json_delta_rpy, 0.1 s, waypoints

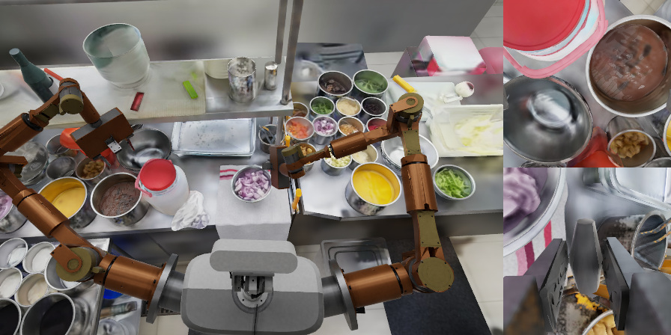R 488 -61 149, 60 26 -76, 77 8 63, 16. L 389 462 338, -10 -10 -99, -72 70 0, 83. Camera -134 -2 1154, 51 1 -86, 3 -100 0

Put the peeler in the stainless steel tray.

{"right": {"position": {"x": 45.2, "y": 71.6, "z": -12.6}, "rotation": {"roll": 18.9, "pitch": 6.0, "yaw": -11.2}, "grip": 0.01}, "left": {"position": {"x": -0.3, "y": -2.4, "z": -2.1}, "rotation": {"roll": -0.2, "pitch": -0.1, "yaw": -0.1}, "grip": 1.00}}
